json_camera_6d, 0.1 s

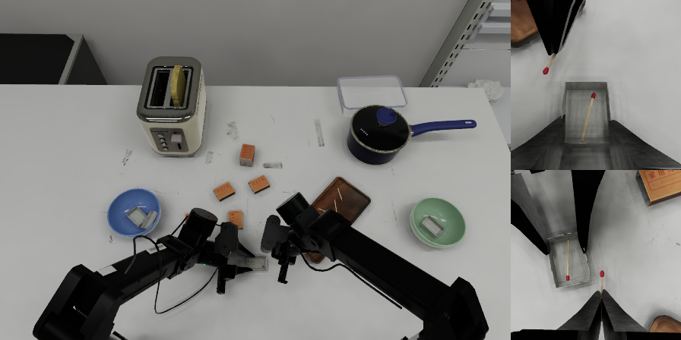R 47 199 877, -42 36 83, 26 -83 49, 0. L -17 233 891, 80 32 50, -2 86 -51, 33. Camera 902, 1 -50 -87
{"right": {"position": [0.047, 0.199, 0.877], "rotation": [-0.868, -0.421, -0.262, 0.257, -0.834, 0.488], "gripper": 0.000}, "left": {"position": [-0.017, 0.233, 0.891], "rotation": [0.593, -0.402, -0.697, -0.023, 0.857, -0.514], "gripper": 0.033}}

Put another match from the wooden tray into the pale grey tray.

{"right": {"position": [0.012, 0.213, 0.873], "rotation": [-0.855, -0.425, -0.297, 0.245, -0.837, 0.490], "gripper": 0.000}, "left": {"position": [-0.017, 0.233, 0.891], "rotation": [0.592, -0.403, -0.698, -0.024, 0.857, -0.515], "gripper": 0.032}}
